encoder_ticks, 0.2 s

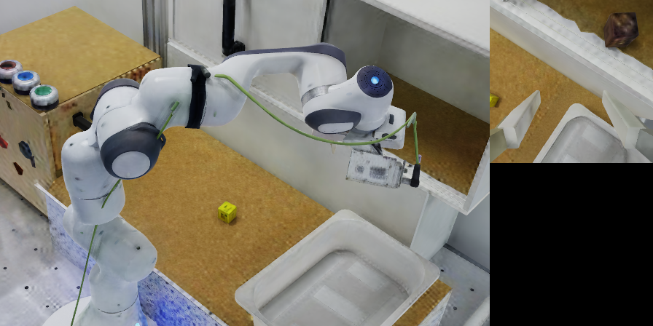R joints 2 -7 -37 -105 23 109 -28, 515 -261 276, 39 27 -88, 56 -83 0, 79. Camera -619 -909 1284, 58 50 -64, 69 -72 6
2073,1973,1632,854,2307,3283,1729,79

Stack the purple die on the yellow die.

2062,2079,1621,968,2344,3273,1785,80
